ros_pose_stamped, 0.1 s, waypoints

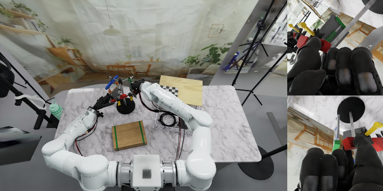R 564 72 327, -9 55 -83, -99 -12 3, 14, tips 7 -130 190, 20 -144 183, 11 -119 114, 15 -111 103, 21 -115 96. L 536 240 257, 12 -97 -19, 99 12 4, 14, tips -22 143 198, -15 154 196, -11 118 119, -7 115 105, 2 117 92. Camera -119 -7 1290, 56 2 -83, -1 -100 -3
right_pose: {position: {x: 0.5645, y: 0.0720, z: 0.3271}, orientation: {x: -0.713, y: 0.639, z: 0.225, w: 0.181}}
right_gripper: {position: 0.0145}
right_thumb: {thumb_x: 0.0066, thumb_y: -0.1297, thumb_z: 0.1903}
right_index: {index_x: 0.0197, index_y: -0.1441, index_z: 0.1831}
right_middle: {middle_x: 0.0105, middle_y: -0.1192, middle_z: 0.1136}
right_ring: {ring_x: 0.0147, ring_y: -0.1111, ring_z: 0.1029}
right_little: {little_x: 0.0208, little_y: -0.1148, little_z: 0.0962}
left_pose: {position: {x: 0.5364, y: 0.2395, z: 0.2571}, orientation: {x: 0.521, y: 0.569, z: -0.412, w: 0.486}}
left_gripper: {position: 0.0144}
left_thumb: {thumb_x: -0.0221, thumb_y: 0.1429, thumb_z: 0.1980}
left_index: {index_x: -0.0154, index_y: 0.1541, index_z: 0.1962}
left_middle: {middle_x: -0.0112, middle_y: 0.1182, middle_z: 0.1190}
left_ring: {ring_x: -0.0072, ring_y: 0.1145, ring_z: 0.1052}
left_little: {little_x: 0.0019, little_y: 0.1172, little_z: 0.0920}

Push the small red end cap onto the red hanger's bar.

right_pose: {position: {x: 0.5633, y: 0.0763, z: 0.3250}, orientation: {x: -0.713, y: 0.641, z: 0.227, w: 0.172}}
right_gripper: {position: 0.0000}
right_thumb: {thumb_x: 0.0065, thumb_y: -0.1297, thumb_z: 0.1904}
right_index: {index_x: 0.0196, index_y: -0.1442, index_z: 0.1833}
left_pose: {position: {x: 0.5366, y: 0.2398, z: 0.2572}, orientation: {x: 0.520, y: 0.569, z: -0.413, w: 0.485}}
left_gripper: {position: 0.0000}
left_thumb: {thumb_x: -0.0221, thumb_y: 0.1433, thumb_z: 0.1978}
left_index: {index_x: -0.0156, index_y: 0.1545, index_z: 0.1964}
left_middle: {middle_x: -0.0112, middle_y: 0.1182, middle_z: 0.1191}
